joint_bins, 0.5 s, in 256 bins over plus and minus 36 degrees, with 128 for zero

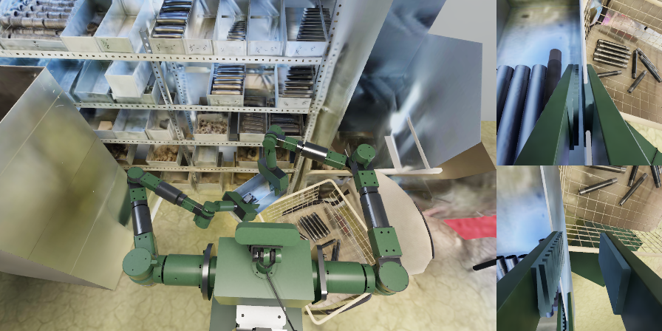R joints 3 95 2 -66 101 105 124, 402 -57 351, -21 -15 -97, -76 -60 26, 27. L joints 4 68 15 -136 -32 58 -87, 348 25 303, 35 -63 -70, -73 -65 21, 3. Camera -177 33 1463, 54 3 -84, 4 -100 -1

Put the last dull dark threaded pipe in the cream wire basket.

137 175 133 221 123 159 69 79 128 128 128 128 128 128 128 0
